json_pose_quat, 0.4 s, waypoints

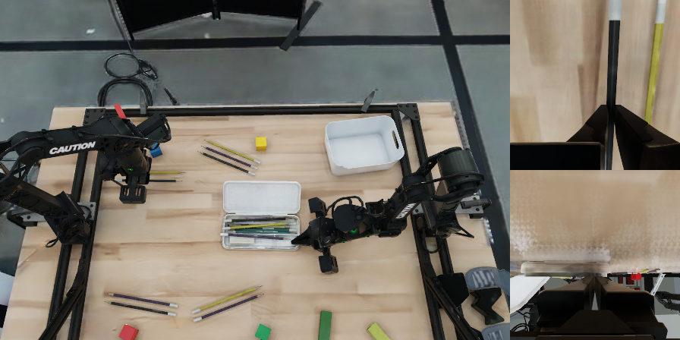R -35 -108 21, -8 87 -49, -100 -9 0, 0. L 137 292 48, 0 2 -100, 100 -2 0, 5. Camera -302 -3 1035, 42 0 -91, -2 -100 -1
{"right": {"position": [-0.035, -0.108, 0.021], "rotation": [0.341, -0.639, 0.581, 0.373], "gripper": 0.000}, "left": {"position": [0.137, 0.292, 0.048], "rotation": [0.006, -0.713, -0.701, -0.005], "gripper": 0.005}}

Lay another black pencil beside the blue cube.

{"right": {"position": [-0.035, -0.110, 0.017], "rotation": [0.332, -0.640, 0.588, 0.366]}, "left": {"position": [0.137, 0.292, 0.028], "rotation": [0.007, -0.712, -0.702, -0.004], "gripper": 0.000}}
